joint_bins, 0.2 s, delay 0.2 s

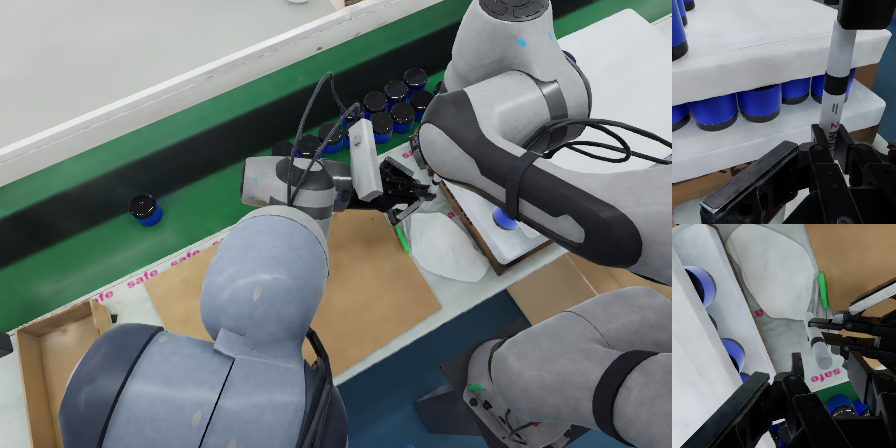R joints -6 -38 2 -154 1 118 16, 341 -330 274, 1 -1 -100, 34 94 0, 40. L joints -65 33 22 -109 -102 112 -45, 346 -322 177, -35 -87 -34, -93 37 1, 13. Camera 74 23 970, 35 -19 -92, -48 -88 0

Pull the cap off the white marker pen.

128 129 128 126 128 131 128 115 128 128 128 128 128 128 128 1
